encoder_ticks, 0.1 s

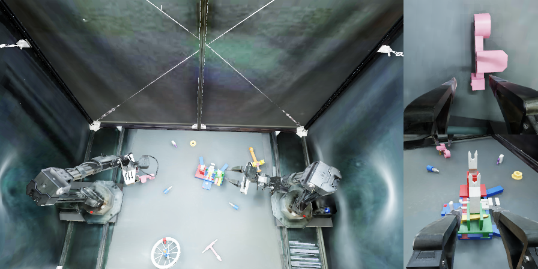R joints -34 2 74 -19 -62 5, 133 -147 107, 26 93 -26, 96 -27 0, 37. L joints 53 -15 63 -23 35 57, 136 311 29, -5 -27 -96, -97 -23 11, 43. Camera -202 5 1269, 43 -2 -90, 2 -100 3
1662,2076,2886,1829,1341,2101,37,2654,1880,2764,1783,2452,2695,43

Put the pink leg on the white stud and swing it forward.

1662,2076,2886,1829,1341,2101,38,2642,1887,2775,1779,2443,2698,44
